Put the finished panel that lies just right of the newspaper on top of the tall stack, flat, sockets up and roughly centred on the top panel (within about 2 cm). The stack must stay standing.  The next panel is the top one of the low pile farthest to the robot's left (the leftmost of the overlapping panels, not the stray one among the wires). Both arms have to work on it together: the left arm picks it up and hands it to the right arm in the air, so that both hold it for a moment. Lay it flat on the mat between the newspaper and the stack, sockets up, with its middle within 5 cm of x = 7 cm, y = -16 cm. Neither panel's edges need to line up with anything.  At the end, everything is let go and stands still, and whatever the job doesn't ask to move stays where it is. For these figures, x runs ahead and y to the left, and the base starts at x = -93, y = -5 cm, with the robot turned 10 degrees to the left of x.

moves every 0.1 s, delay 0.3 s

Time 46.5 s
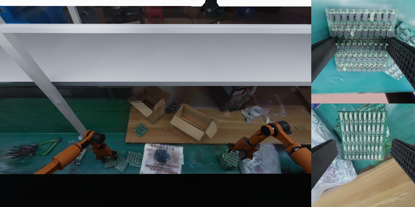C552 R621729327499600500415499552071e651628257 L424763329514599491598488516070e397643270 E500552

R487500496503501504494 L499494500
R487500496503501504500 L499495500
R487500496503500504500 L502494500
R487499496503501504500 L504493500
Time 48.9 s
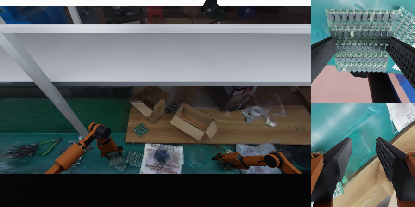C552 R589727319469591527426459553035e653629232 L437743328514598488596489527070e402645265 E500552

R487500497503501504500 L513497499499497500490
R486500496503500504500 L513496500499497500490
R486500496503500504500 L513496499
R486500496503501504500 L513496499499498500490
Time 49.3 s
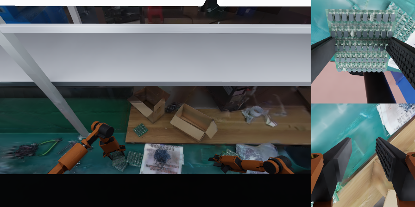C552 R584727317465588532429453552035e652630228 L442741327515598488595490531069e405645265 E500552

R487500496503501503500 L513497499499497501490
R488499497502501503500 L512497499
R488500497502501503500 L512498499499498500490
R487500497503501504500 L513499499499497500490
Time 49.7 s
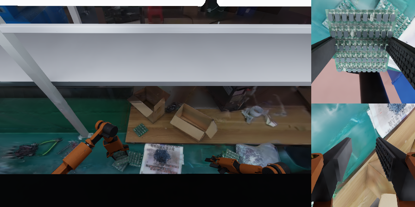C552 R578726316460584537433446551035e651630225 L448739327515598487593491535069e409645266 E500552

R486500497504500504500 L514499499499497500490e502499504
R486500497503500504500 L513499499e500499505
R486500497503501504500 L513499499500498500490
R486500497503501504500 L514499499499497500490
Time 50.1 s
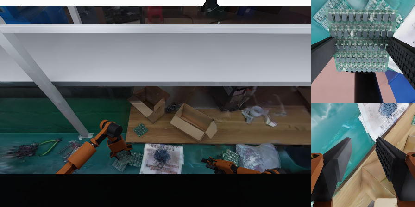C552 R572725315456580541437440549035e650631222 L453738326515598486592492538069e413645267 E500552

R487500496502501503500 L512499499
R487500498503501503500 L512499499499498500490
R487500497503501504500 L513499499e500498507
R487500497503501504500 L514499499499498500490e498498508
